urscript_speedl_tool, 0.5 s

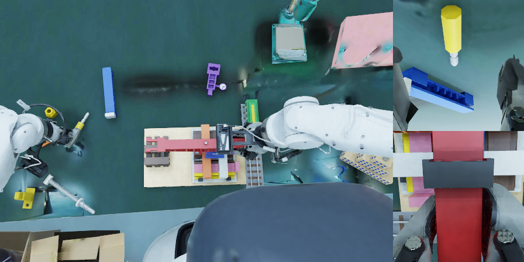R 105 908 203, -51 86 -1, -2 0 100, 28. L -390 977 261, 12 96 23, -88 -1 48, 65. Camera 1050, 0 97 26, 100 0 0

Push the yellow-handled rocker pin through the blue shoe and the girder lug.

speedl(in_tool([0.000, 0.000, 0.000, 0.00, 0.00, 0.00]), a=5) # right
rq_move(255) # right
speedl(in_tool([-0.002, -0.001, 0.021, 0.00, 0.00, 0.00]), a=5) # left
rq_move(159) # left
